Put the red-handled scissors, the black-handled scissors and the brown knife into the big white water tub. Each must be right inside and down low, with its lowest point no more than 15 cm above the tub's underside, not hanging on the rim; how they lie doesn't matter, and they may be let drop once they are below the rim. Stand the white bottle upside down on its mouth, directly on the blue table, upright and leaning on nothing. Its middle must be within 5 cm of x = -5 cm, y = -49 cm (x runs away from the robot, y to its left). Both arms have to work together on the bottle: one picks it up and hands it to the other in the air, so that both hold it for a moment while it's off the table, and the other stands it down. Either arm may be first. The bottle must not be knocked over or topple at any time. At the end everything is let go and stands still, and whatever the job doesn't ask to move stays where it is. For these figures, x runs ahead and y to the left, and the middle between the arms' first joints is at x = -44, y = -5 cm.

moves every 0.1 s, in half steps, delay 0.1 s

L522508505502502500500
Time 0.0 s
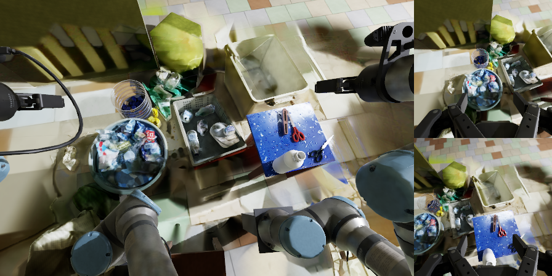C571 R584613325496588548600501508087 L402617310497589546600500506087

L545514510504504498500
L585528519508510496500
L610536526510516493500
L638546531514522491500
L648548530515524489500
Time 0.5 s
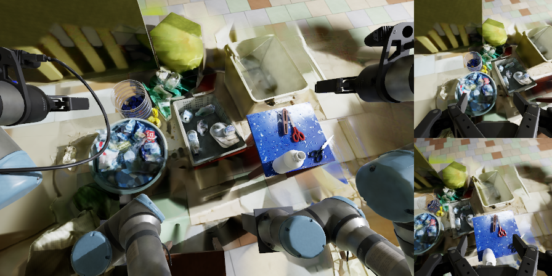C571 R584613325496588548600501508087 L418622314503587550600497498087

L654550526519528487500
L654550524519530487500
L653552520521532485500
L653554520521532485500
L653556514523534485500
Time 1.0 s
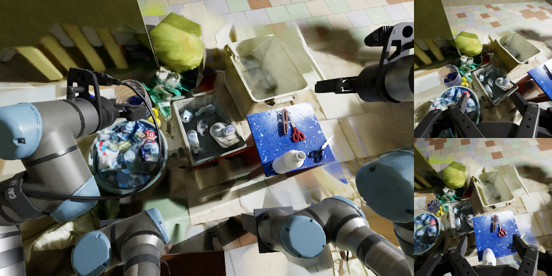C571 R584613325496588548600501508087 L453634320524577559596489475087

L655556508523536485500
R506522506498500500494 L654558500523538485500
R513544511496502500494 L654560494523538483500
R523586523488504501480 L651562484525538483500
R530610530484506499486 L649562476525538483500
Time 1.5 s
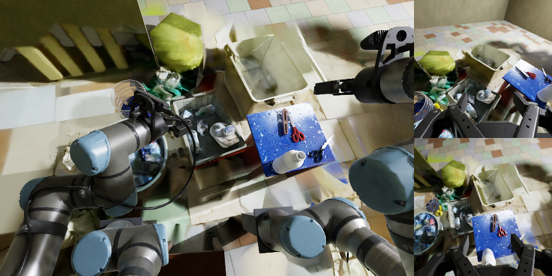C571 R585618326496589546600501507082 L487646321551560562583486446087

R536640534476508499471 L644566460523536485500
R536648534472510500483 L641566448523536485500
R534656532466512500470 L628568425521536485500
R532656530466512500483 L617568409521536485500
R527658525466512500485 L607568398519532487500
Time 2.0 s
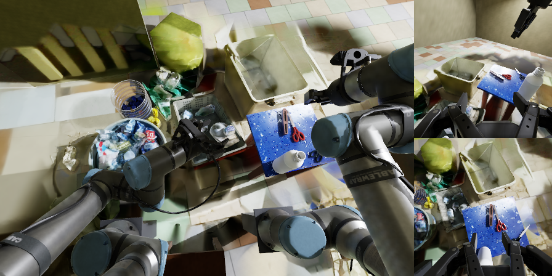C571 R593649333499596527600501499046 L519661309574541554562489422087

R525660523468512502500 L604568394519530487500
R521660517470510502500 L609570404517528487500
R519660515474510499500 L615572414517526487500
R513648509480506499500 L631572437515524489500
R508636508488504499500 L636572453514520491500
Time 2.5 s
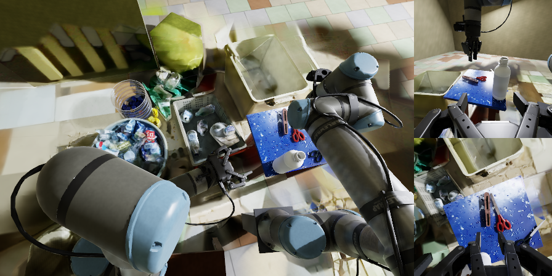C571 R598685338500600504600500491037 L544676288588525540542497409087

R504600504 L633564483508512496500
R502574502 L622558499504506498500
R502534500 L591540513
R502516498 L567530514
L531514510
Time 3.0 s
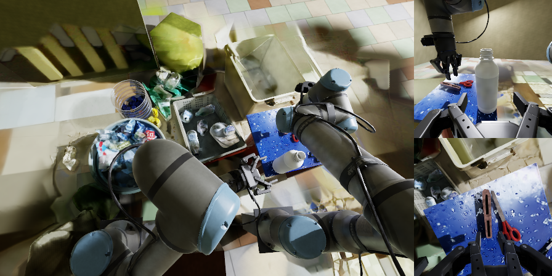C571 R599704338500600500599500490037 L571689285592520534535501406087

L514508503
hold
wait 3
R500516502 L519508509
R498532502 L537514518
R498548504 L547518521
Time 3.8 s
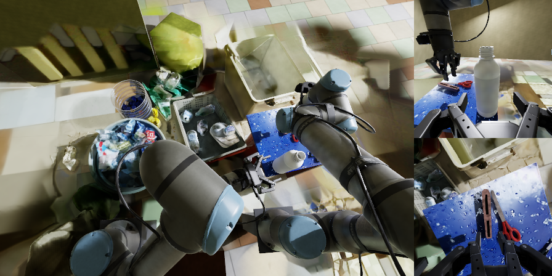C571 R599705339500600500599500490037 L575691287592520534535500406087

R498552502 L543518520
R498544502 L525512511
R498532502 L510506505
R498514502
R498508502
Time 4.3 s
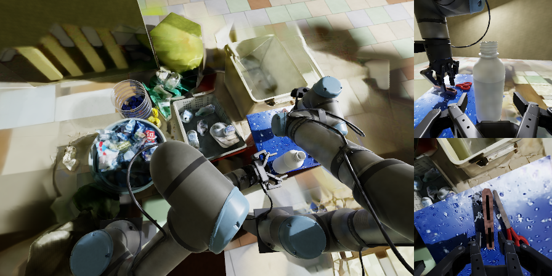C571 R599714339500600500599500490037 L582694290592520534535500406087

hold
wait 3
R498508498 L514500505
R498514498 L529500510
R498516496 L541498516
R498512498 L543500516
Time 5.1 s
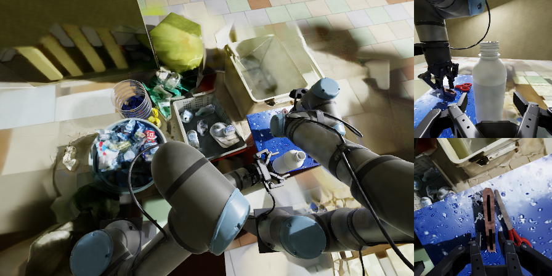C571 R598716339500600500599500490037 L585694291592521534535500406087

R500506500 L537500514
L531502510
R500502500500500500463 L518500507
R500502500500500500463 L512500503
R500502500500500500463 L506500502500500500460
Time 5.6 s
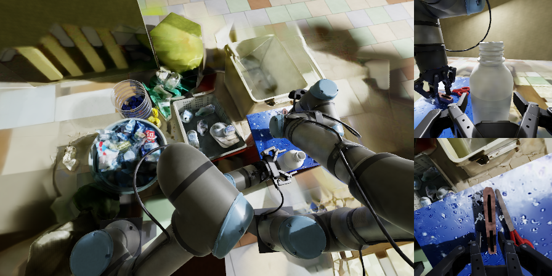C571 R598717339500600500599500490030 L592694294592521534535500406087

R500502500500500500477 L506500502500500500460
R500500498500500500480 L506500502500500500460
R500500500500500500480 L504500500500500500460
R500500498498500500480 L502500500500500500460
L500500500500500500460
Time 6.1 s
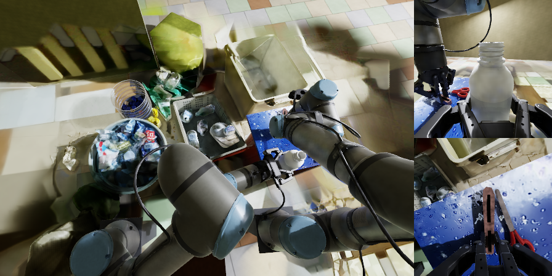C571 R598717339500600500599500490020 L593694294592521534535500406068

L500500500500500500460
hold
hold
R500478500 L498478500
R500454500 L498456502
R502418528 L479416513
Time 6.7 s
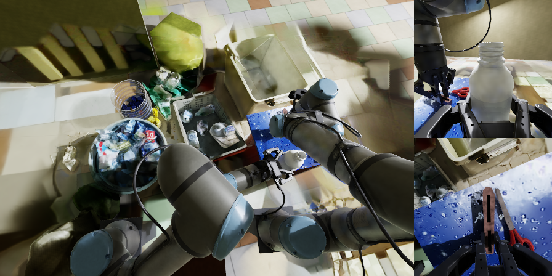C571 R598716339500600499599500490020 L593692294592521534535500406068

R501400554 L459396526
R500426604 L428412542530502506490
R499462634 L413442551559504515490
R501500658 L411476551583506522490
R503508658 L422486546585506523490
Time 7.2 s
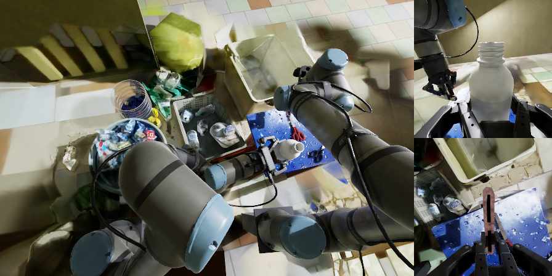C571 R598701358500600500599500490020 L580676302591518537532523408068

R503514658 L432496540588504525490
R500512656 L436500538586502525490
R501512658 L440498535586500527490
R501514658 L442498535586498529490
R502526656 L444498533586496531490
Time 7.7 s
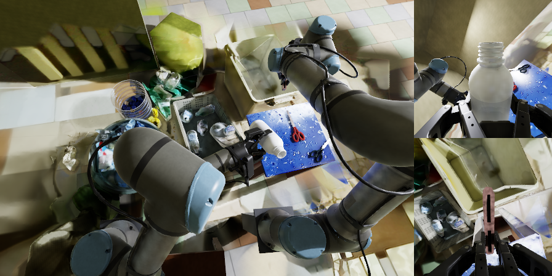C571 R598704394500600500599500490020 L565674311589509544519581445068

R502536654 L446500531586496531490
R502564640 L446500531584494531490
R501584628 L446500531584492533490
R501616600 L446498533582488536490
R502632582 L448498531582488538490
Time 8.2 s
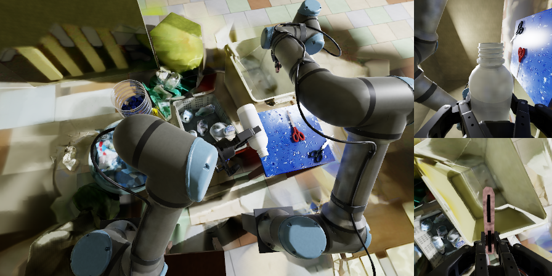C571 R598717426500600500599500490020 L552674318586499551496599509068

R503648548 L446498531580486538490
R502652532 L444500531580486538490
R503644512 L442500533580482540490
R502632506 L442498535580482540490
R502596502 L438498537578480542490
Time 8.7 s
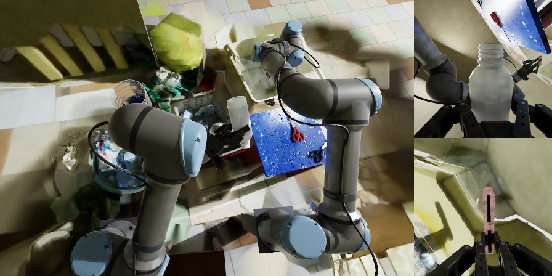C571 R598750435500600499599500490020 L540674325581490557464569563068

R500570502 L434498540576480542490
R500530504 L432500540570478540490
R500514502 L432498540564480537490
L444498533548484527490
L455498526533488520490
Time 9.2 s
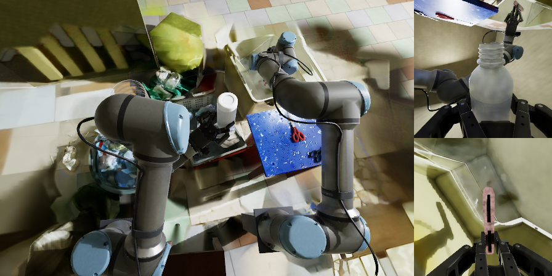C571 R598762435500600499599500490020 L525673334577481562440512579068

L477500513517494509490
L488500507506498504490
hold
hold
hold
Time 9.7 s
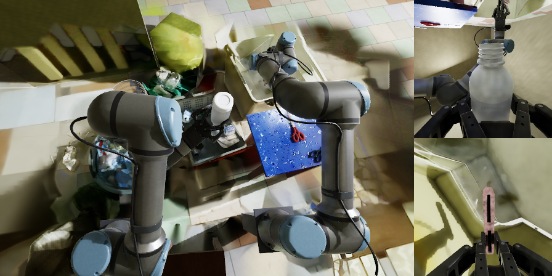C571 R598762435500600499599500490020 L521674336576479562437500577068

hold
R500498500500500500540
R500498500500500500540
R500472500500500500540
R500448500500500500540
R500400500500500500540
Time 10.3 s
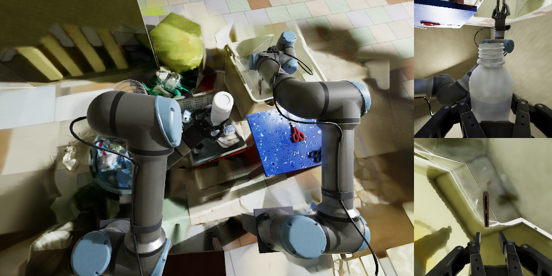C571 R598760435500600499599500490045 L521673337576479562436500577068

R500374500502500500537
R502344496502500500525
R503338490500500500513
R512338465500506500500
R519344447500512500500
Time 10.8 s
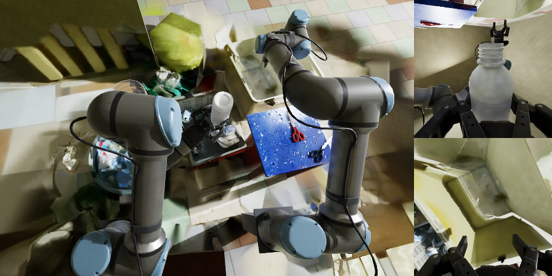C571 R599730434500600500599500490087 L521673336576479562436500577068

R531368408500520500500
R538390388500522500500
R546430359500528502500
R550452353502530502500
R552482343500532500500
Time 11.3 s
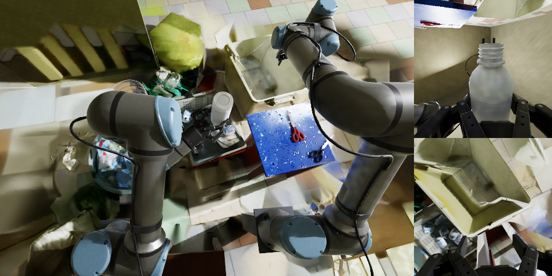C571 R606705411500600500596500473087 L521673336576479562436500577068

R552492343500532500500
R552500343500534500500
R552500343500536500500
R552500343500536500500
R554500343500534500500
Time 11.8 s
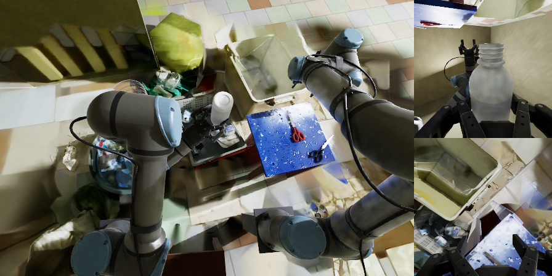C571 R618704375500600499586500449087 L521673336576479562436500577068

R554500343502532500500
R552500343502530500500
R552500343500528500500
R552500343500526500500
R550506343500520500500
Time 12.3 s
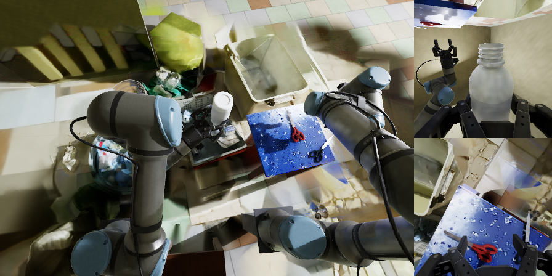C571 R630705339500600500571500430087 L521673336576479562436500577068

R550512345500514500500
R538542384500506500500
R526566420
R510568465
R505550484
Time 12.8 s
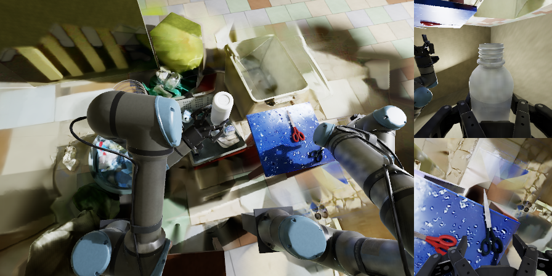C571 R639713312500600500565500424087 L521673336576479562436500577068

R500524498
R500512498
hold
hold
hold
R498502506500488500460
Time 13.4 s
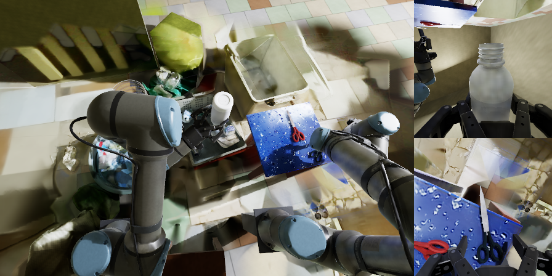C571 R639718311500600500565500424087 L521673336576479562436500577068

R499504514500476500460
R499504514500480500460
R498502508500492500460
R498500502500500500460
R498500502500500500460
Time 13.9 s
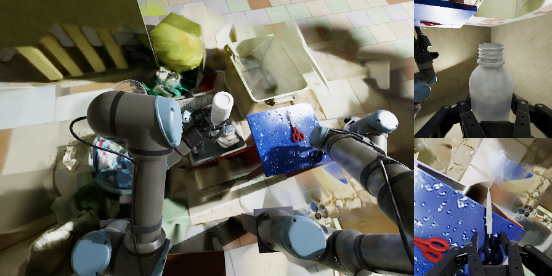C571 R639718313500600500572500431040 L521673336576479562436500577068

R500500500500500500466
R500500500500500500480
R500500500500500500481
R500500500500500500481
R500476502
R500452502
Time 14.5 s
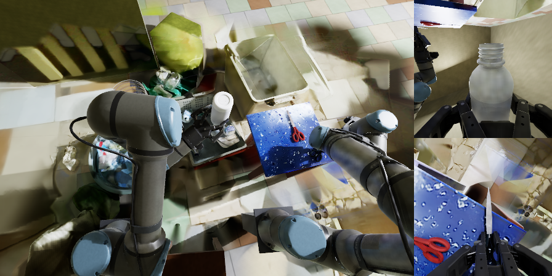C571 R639718313500600500572500431019 L521673336576479562436500577068

R491414525
R484398545
R469420596502494500490
R459460626500490500490
R448496651500486500490
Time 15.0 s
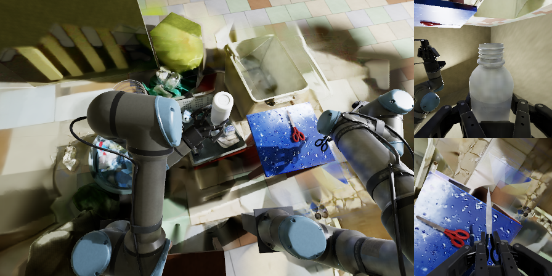C571 R635701324500600500574500432019 L521673336576479562436500577068

R448506651500486500490
R448512649500482500490
R448510653500480500490
R448510651498478500490
R450510651500480500490
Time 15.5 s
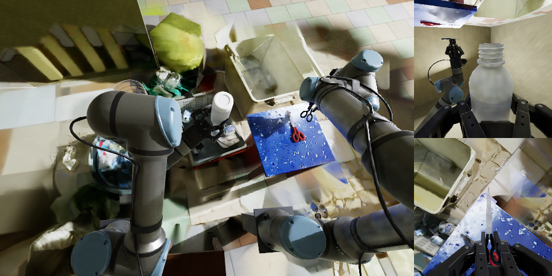C571 R624702359500600500582500443019 L521673336576479562436500577068

R450512651500478500490
R450512651500478500490
R448512651498478500490
R448512651498480500490
R448522649500482500490
